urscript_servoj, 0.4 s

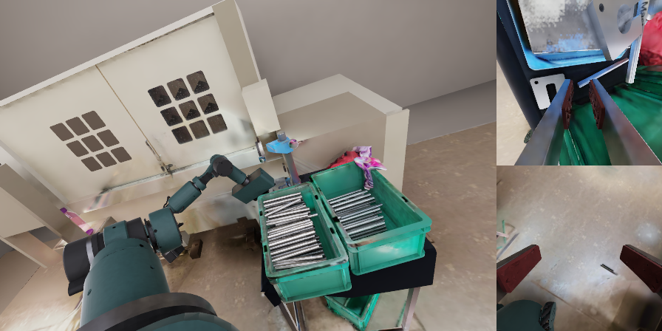R joints 118 -88 73 75 -9 -52 -158, 562 -414 -190, 50 -3 -87, -2 -100 2, 86. L joints -96 -41 69 -113 -61 79 -57, 556 631 58, 41 -18 -90, 70 -57 43, 16. Base. Head 58 43. Camera 285 39 644, 32 79 -52, 78 -53 -33
servoj([2.0558, -1.5445, 1.2725, 1.3123, -0.1608, -0.9012, -2.7558]) # right
rq_move(0) # right
servoj([-1.6758, -0.7206, 1.2063, -1.9725, -1.0724, 1.3713, -0.9919]) # left
rq_move(209) # left
set_base([0.000, 0.000, 0.0000])
set_head([1.0138, 0.7588])

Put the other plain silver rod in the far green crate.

servoj([-1.4040, -0.5618, 0.8923, -2.0529, -1.2265, 1.3985, -0.7234]) # left
rq_move(205) # left
set_base([0.000, 0.000, 0.0038])
